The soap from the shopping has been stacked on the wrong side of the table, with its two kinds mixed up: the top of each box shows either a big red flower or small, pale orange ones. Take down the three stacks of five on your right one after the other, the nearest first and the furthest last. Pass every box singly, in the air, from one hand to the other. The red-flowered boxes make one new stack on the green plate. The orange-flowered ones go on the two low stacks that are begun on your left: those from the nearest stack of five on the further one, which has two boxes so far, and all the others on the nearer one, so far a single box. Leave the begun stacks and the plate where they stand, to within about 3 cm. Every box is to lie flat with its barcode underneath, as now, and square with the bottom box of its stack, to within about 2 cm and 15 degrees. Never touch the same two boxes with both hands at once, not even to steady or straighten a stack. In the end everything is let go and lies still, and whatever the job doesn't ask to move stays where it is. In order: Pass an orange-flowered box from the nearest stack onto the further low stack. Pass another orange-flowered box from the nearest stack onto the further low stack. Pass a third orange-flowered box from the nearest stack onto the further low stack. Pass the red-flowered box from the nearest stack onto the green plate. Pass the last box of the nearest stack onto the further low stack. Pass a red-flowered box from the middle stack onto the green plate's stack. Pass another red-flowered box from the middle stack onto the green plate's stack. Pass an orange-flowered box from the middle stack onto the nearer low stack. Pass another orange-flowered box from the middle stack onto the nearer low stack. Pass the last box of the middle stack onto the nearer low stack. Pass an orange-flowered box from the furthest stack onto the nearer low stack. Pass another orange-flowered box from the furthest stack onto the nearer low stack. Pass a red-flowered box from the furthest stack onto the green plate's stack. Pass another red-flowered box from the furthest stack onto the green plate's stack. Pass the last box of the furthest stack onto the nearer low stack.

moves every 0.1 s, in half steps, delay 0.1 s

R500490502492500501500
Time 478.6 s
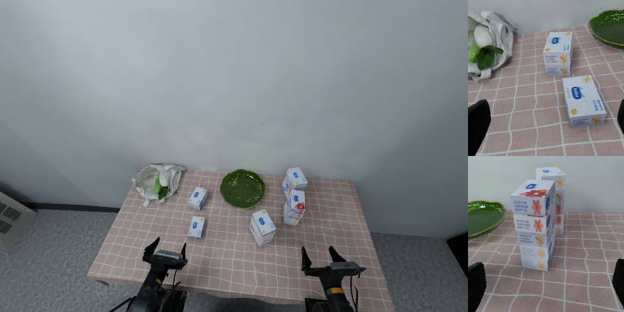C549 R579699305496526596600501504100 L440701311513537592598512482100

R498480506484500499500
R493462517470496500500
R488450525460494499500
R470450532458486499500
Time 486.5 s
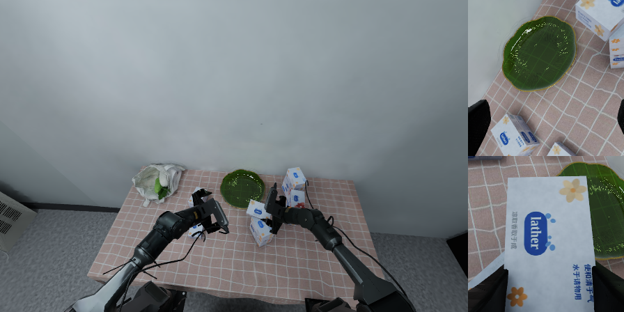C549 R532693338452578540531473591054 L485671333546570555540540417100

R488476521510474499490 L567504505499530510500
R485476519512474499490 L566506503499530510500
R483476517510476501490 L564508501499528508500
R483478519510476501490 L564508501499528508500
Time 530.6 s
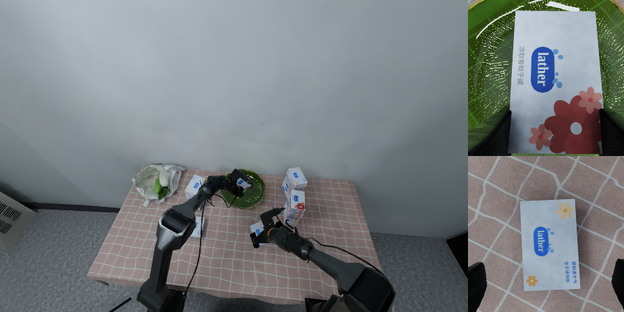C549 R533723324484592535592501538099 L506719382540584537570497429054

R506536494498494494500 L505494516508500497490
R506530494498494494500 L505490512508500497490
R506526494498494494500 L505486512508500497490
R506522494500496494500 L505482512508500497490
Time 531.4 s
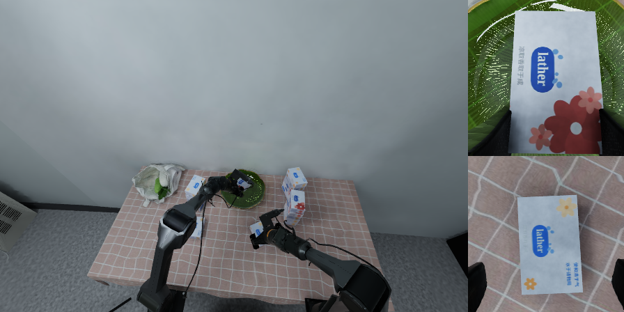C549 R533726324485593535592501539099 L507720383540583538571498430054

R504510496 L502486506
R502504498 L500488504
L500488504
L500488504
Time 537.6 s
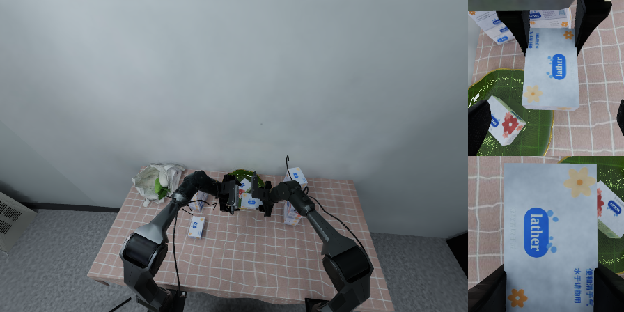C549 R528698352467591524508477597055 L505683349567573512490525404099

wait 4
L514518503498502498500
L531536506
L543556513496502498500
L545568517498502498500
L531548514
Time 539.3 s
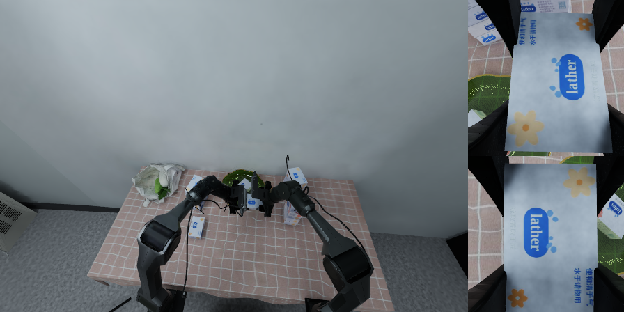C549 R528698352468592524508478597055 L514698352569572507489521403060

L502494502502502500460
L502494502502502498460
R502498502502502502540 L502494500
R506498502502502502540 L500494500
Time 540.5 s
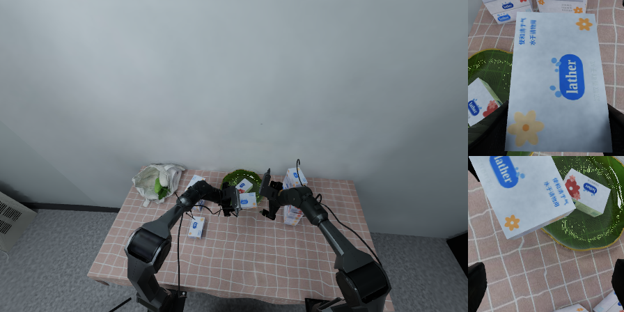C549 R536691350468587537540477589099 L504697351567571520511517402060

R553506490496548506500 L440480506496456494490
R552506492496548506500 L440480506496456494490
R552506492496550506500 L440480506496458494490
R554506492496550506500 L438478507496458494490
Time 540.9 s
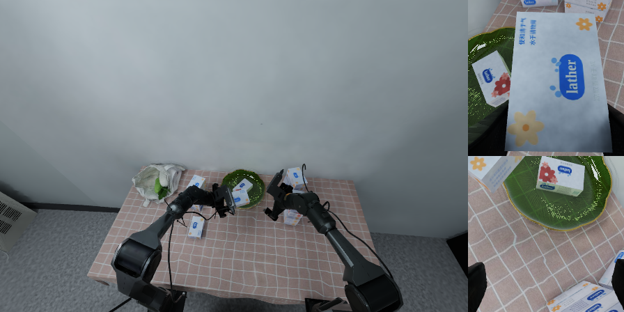C549 R542689348474585545563480575099 L496695351564571531532513406060

R553508490497550508500 L438480507496456494490
R553508490497548508500 L436480507496456496490
R553508490496548506500 L436482505496458496490
R553506490496548506500 L434482505496458498490
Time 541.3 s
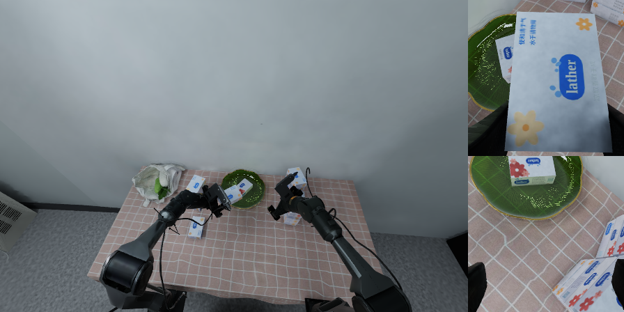C549 R549687347481584552582484555099 L488692352558570541552508415060

R553506490496548506500 L434484505496458498490
R551508488496548506500 L434482505498458498490
R553510486494548506500 L434482505498458496490
R553512486494548506500 L434482505498458496490
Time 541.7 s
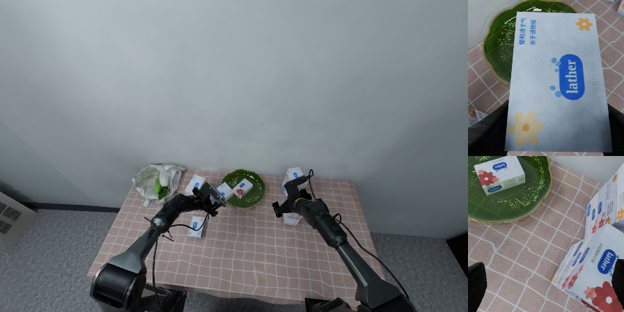C549 R555685346490582557594490532099 L479690351549572550568504427060

R555512484492548505500 L432482507498456498490
R555514482492548505500 L432482507498456498490
R557514482492548505500 L432482507500456498490
R553516482492546505500 L434484507500460498490
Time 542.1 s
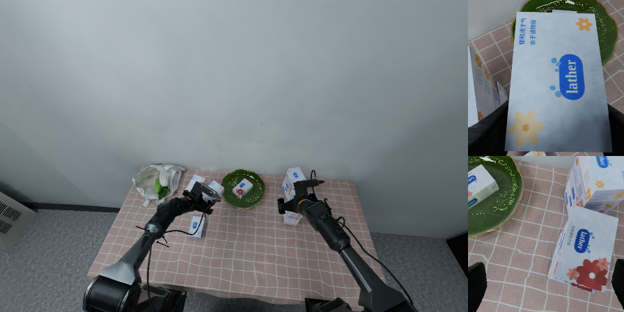C549 R561684344499581558600497506099 L471689351539573556582500443060

R543518485492534501500 L450486508502470498490
R539524487492528499500 L457488509502474498490
R535528487494524496500 L461490511504476500490
R533530490494522496500 L461490511504476500490
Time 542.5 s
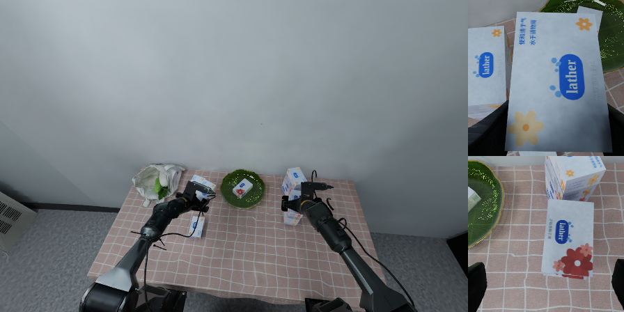C549 R565684343505582558599501490099 L465688352532575558589497455060

R531530490494520496500 L463490511504478500490
R523526490494514494500 L473488510506484500490
R520528493494508494500 L477490514508490501490
R518532497493504492500 L479490518508494501490
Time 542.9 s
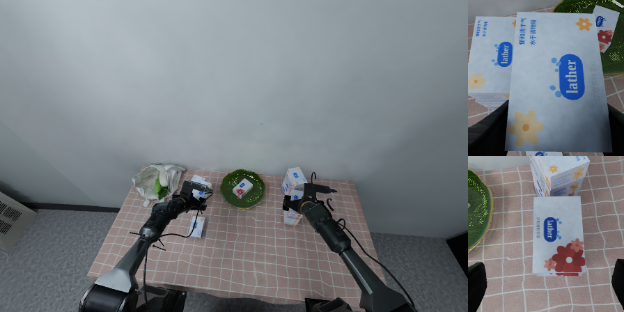C549 R567685343508582557598503481099 L462689352528576559592496462060

R516536499491502493500 L478492522508494501490
R514534501493502492500 L480492522508496501490
R514530501493500492500 L483492519508496501490
R514528499493500492500 L487490517508496501490
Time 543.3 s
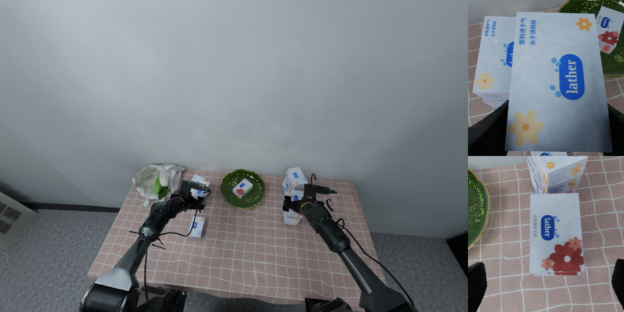C549 R567687343508582557598503481099 L460689354527575560593497463060

R514524499493500492500 L491488515508496499490
R512524499493500492500 L491488515506496500490
R512524499493500492500 L491488513506496500490
R512524499493500492500 L491490513506496502490
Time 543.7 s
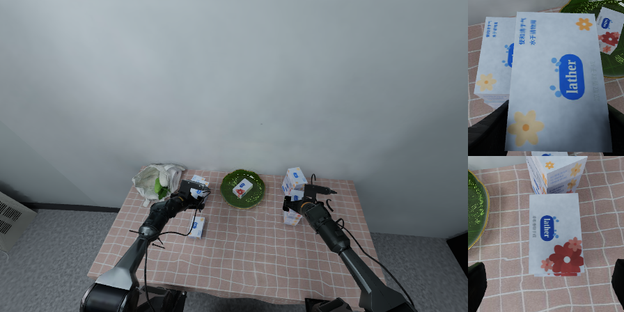C549 R567688343509582557598503481099 L460689354527575560593497463060

R510520497494500494500 L493490511506498502490
R508512497 L495492508
R504506500 L496496504
hold
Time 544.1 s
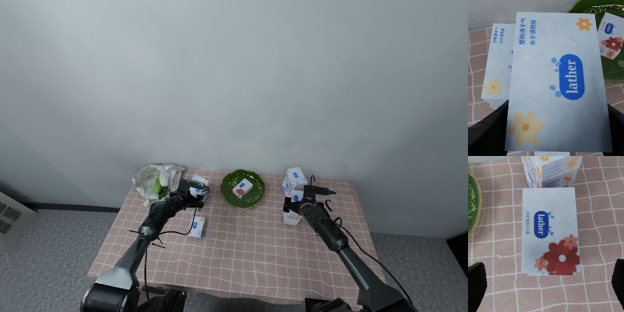C549 R569690343511583555598500481099 L459688355526574562593498464060

hold
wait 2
R502510504 L491500515
R503520508 L484502529
R503528510 L481504540
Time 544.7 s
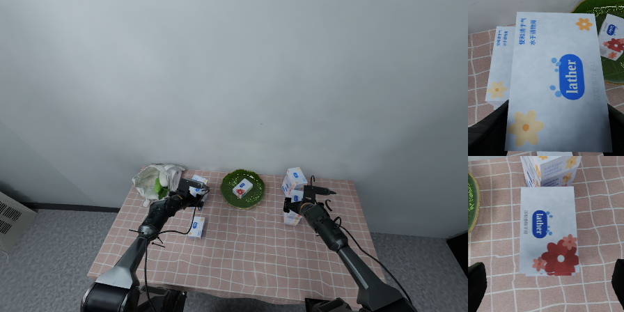C549 R569691343511583554598499481099 L457688358525573563593499464060

R501530512502500500500 L483508541
R501530514 L483524541
R501528514 L483538541
R501528514 L488538533
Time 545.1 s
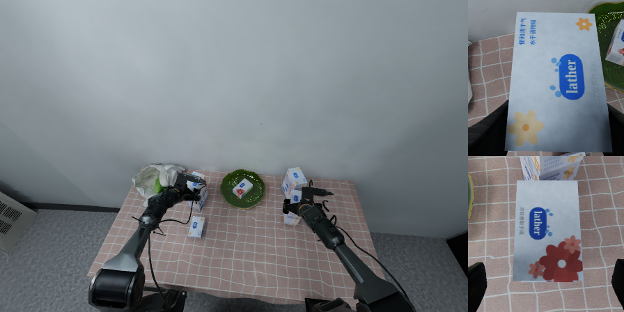C549 R570697344511583554598498482099 L454691365525574563593499464060

R501528514 L492528525
R501528514504502502477 L497516516
R501526514504502502477 L499510510
R501520512504502502488 L500506506
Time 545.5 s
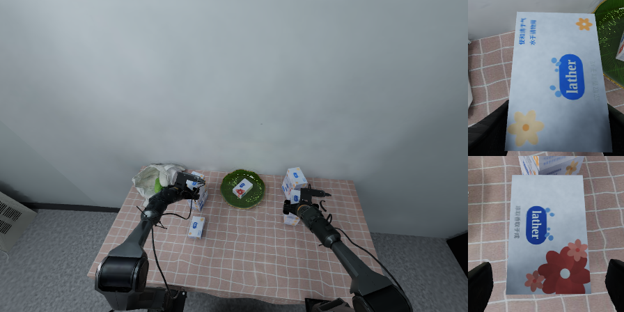C549 R570702346512583555598498482077 L452695368525574563593500463060

R501514510 L502506502
R500506506502502504460 L502506500500500496519
R500502504502502504460 L502504500500500496519
R498498502500502502460 L502504498498500496517
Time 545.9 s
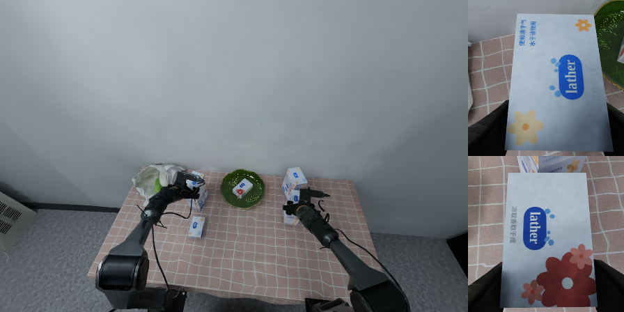C549 R571704348511582556598499482054 L452695369526572564593500463075

R498500500500502502460 L504508494
R498498500500502502460 L506508494
R498498500500502502460 L506508494
L506508494
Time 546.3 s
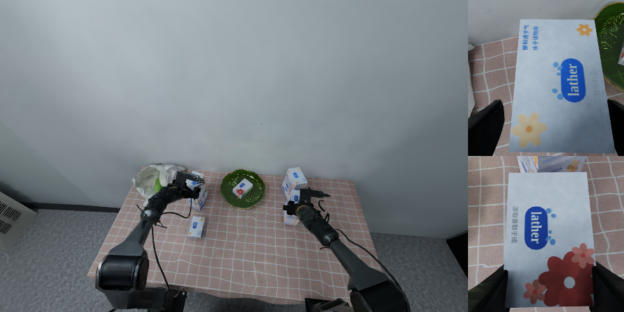C549 R571704348511582556598499482054 L452694369526572564593500463078

R498486500500500502490 L503496488
R496472500502496500490 L501482484
R488460501504484496490 L504464478500508502522
R482452501506472494490 L510446473506514506522
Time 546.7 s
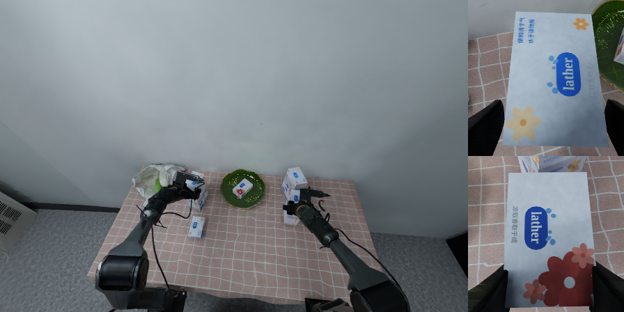C549 R570703347511583555599498483054 L453694367527574562593496463087

R470448504509464491490 L524444472511528509513
R462450507511460491490 L536448471513538513500
R456458507513458491490 L546458473515546515500
R451462510515456491490 L556462474515546513500
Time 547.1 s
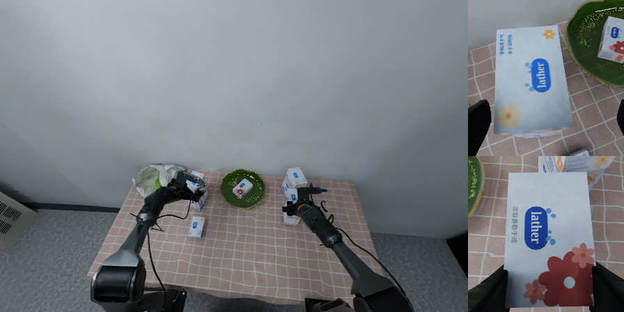C549 R567699347505582556600493502054 L456687363533573560586503449099

R445464510515454491490 L562466475515548513500
R442470508515456491490 L566468475515548513500
R442474506513456491490 L566472475515548513500
R442476506516456493490 L568474475515548511500
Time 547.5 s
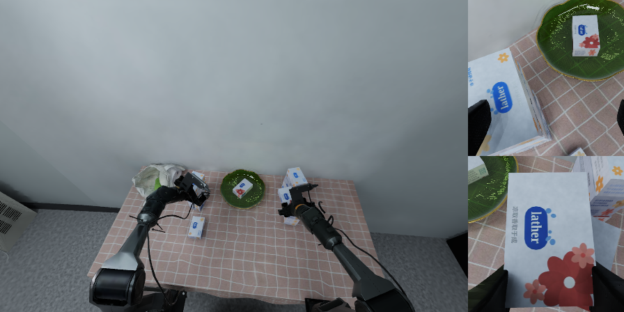C549 R560697348496580560596486525054 L465684360543571555570512429099

R442478504514456493490 L568476475515548511500
R442480504514454493490 L568480477515548511500
R442484504513454491490 L568486477513548513500
R442486506513456491490 L569492479513548513500
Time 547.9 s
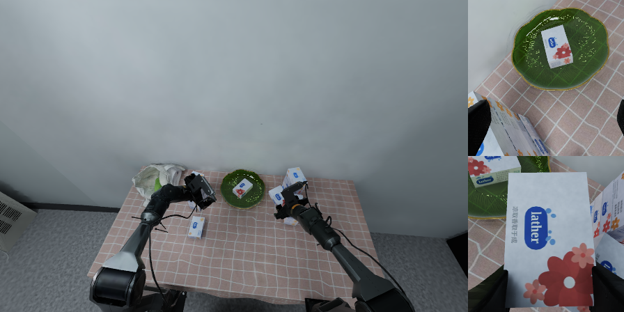C549 R553696348486579560586480546054 L475681356552570549549522416099

R442488506513456491490 L569494479513548513500
R442488508514456493490 L567496479513548513500
R442486508514456493490 L569496479511548511500
R441482510516456493490 L569496479511548511500
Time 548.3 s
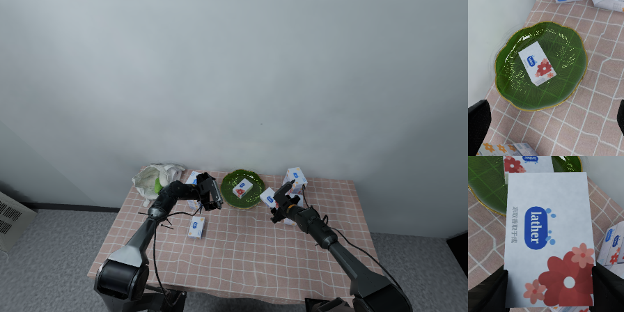C549 R546698348476579557571474565054 L485680354559571540526530408099

R441480512516458493490 L568498477511548513500
R441480512516458495490 L566500477513548513500
R443480512516458495490 L565502479513548513500
R447480512514460495490 L559504482513544513500
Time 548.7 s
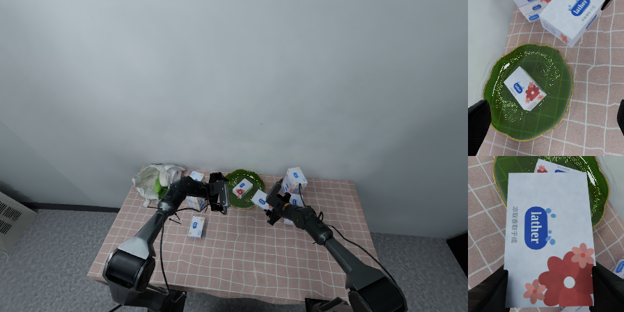C549 R538699349467578553553468579054 L496679352564572528501536407099

R459480511512470497490 L543506485509534511500
R462482507510476497490 L535508485507528510500
R466484504508478497490 L531508490507524508500
R468484504508480497490 L529508490507522508500
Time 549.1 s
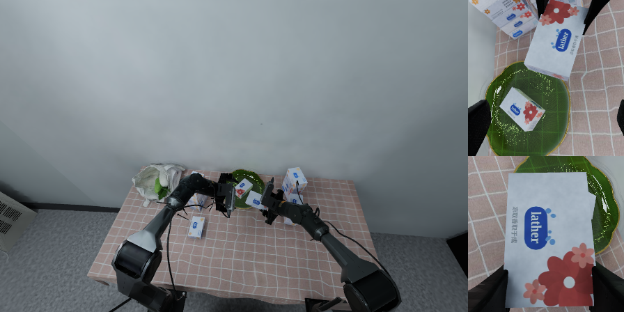C549 R533699351462577551539464585054 L502680350565573521484540410099

R470482506508482499490 L525508490505520508500
R474482504506486500490 L519506491504516506500
R478482504506486500490 L516508493502510504500
R480482503506484500490 L514512497502506504500
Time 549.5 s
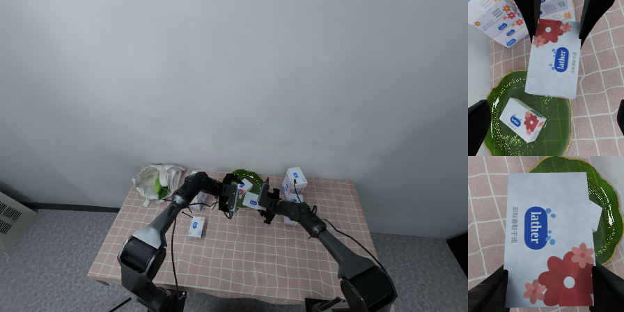C549 R530699351460578548531462587054 L505681350564574518477541412099

R480482503506482500490 L512514499
R482482505506484502490 L510514501
R486482505506490502490 L508510501
R492482505504496504490 L506506502
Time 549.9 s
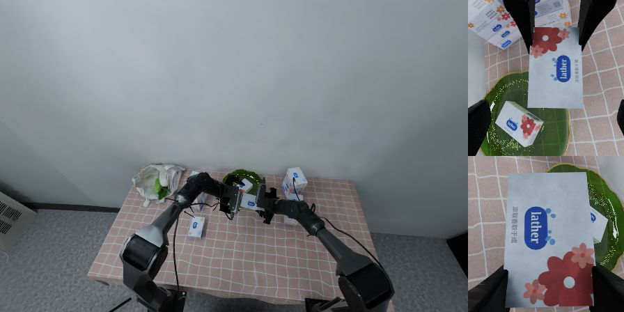C549 R528699351457578545522460589054 L506683350564575516476540412099

R494482504 L504502500
R494482504 L504502500
R496482506 L504502500
R496484504
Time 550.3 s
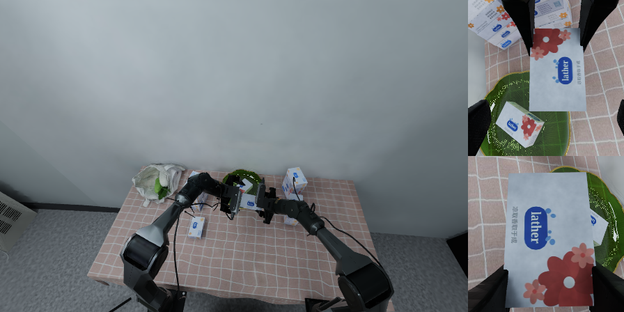C549 R527698351456577546522460589054 L507684350564575517475540412099

R498488502
R498492500
R500494500
R500496500
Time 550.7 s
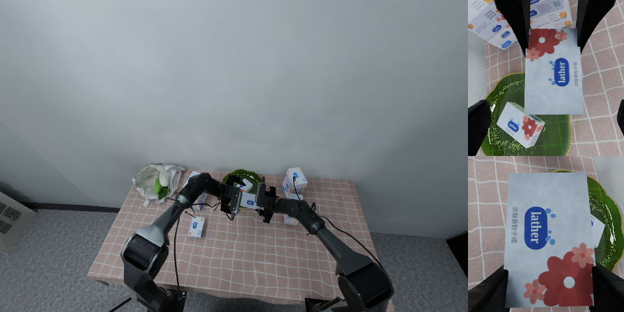C549 R527697352455577546523460589054 L507684350564575517475541412099

hold
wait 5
L510516505
L521534509498500498500
L531552516
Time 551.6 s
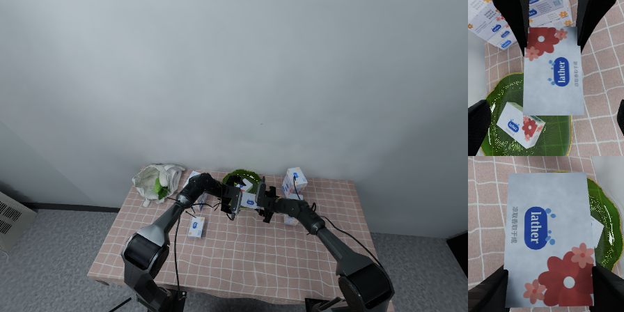C549 R527697352455576546523460589054 L508686351563575517474541413099

L533564518496500496500
L531556512494500494477
L525542508494500494477
L516524503494500496487
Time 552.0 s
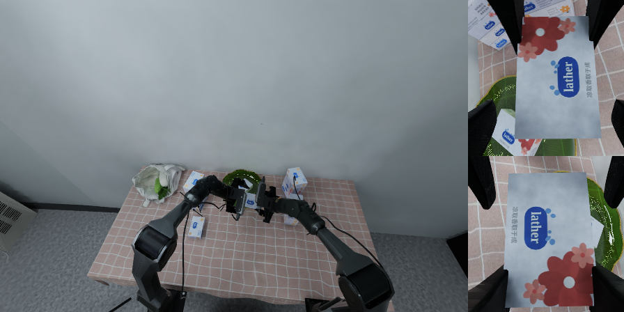C549 R527697352455576546523460589054 L513695353564575515474540412079

L512514499
L508506499498500498460
L506500500498500496460
L504496500500498496460
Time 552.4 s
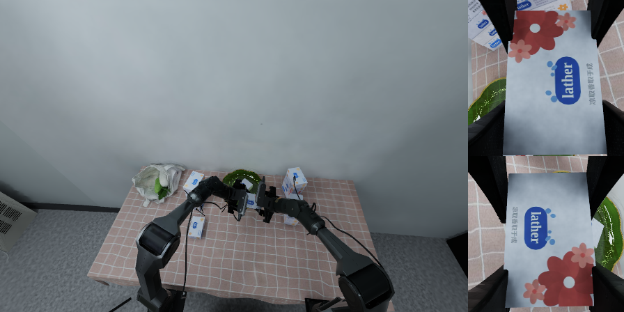C549 R527697352455577546522460589054 L514697354564575514474539412060

L504496498498500496460
L504496498498500498460
L502496498498500498460
R502500500500500500540 L502496498
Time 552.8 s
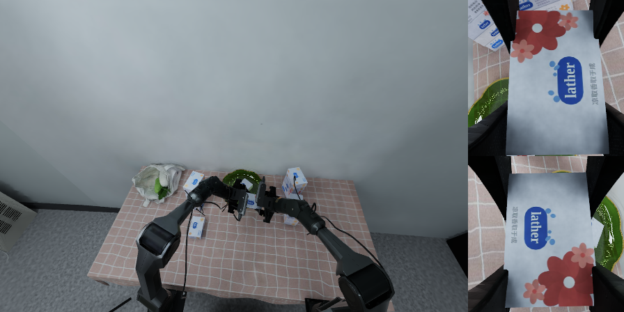C549 R527697352455577546522460589054 L514697354565575514474539412060

R506500498500500500540 L502496498
R518496493500506500540 L494496502496492496490
R529496488496512502520 L482496505494486496490
R539500485492526505500 L477500510492478497490
